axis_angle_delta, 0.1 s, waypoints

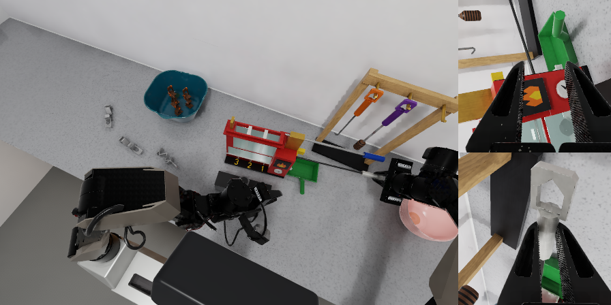R 514 -320 92, 43 22 -87, -87 -15 -47, 16. L 311 -53 132, 61 -69 -39, -35 21 -91, 31. Camera 128 4 727, 38 18 -91, 42 -91 0

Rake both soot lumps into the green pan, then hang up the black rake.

right position: -0.1 0.4 -0.3; rotation: 0.12 0.68 0.73 0.3; gripper: 0.0
left position: 0.0 0.1 -0.1; rotation: -0.91 0.30 0.28 0.7; gripper: 3.0
